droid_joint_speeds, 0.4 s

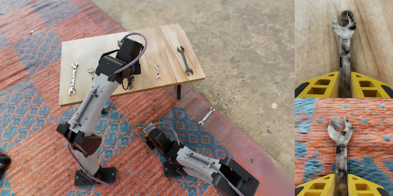R joints 46 55 6 4 8 7, 183 -61 15, 57 41 -71, 58 -81 0, 13. L joints -34 111 129 -69 -21 -25, 425 0 316, 69 -3 -72, -4 -100 1, 12. Camera -39 -49 876, 46 -2 -89, -9 -100 -2

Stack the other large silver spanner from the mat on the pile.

[0.00, 0.00, 0.00, 0.00, 0.00, 0.00, 1.00, 0.00, 0.01, -0.04, -0.01, 0.01, 0.00, 1.00]
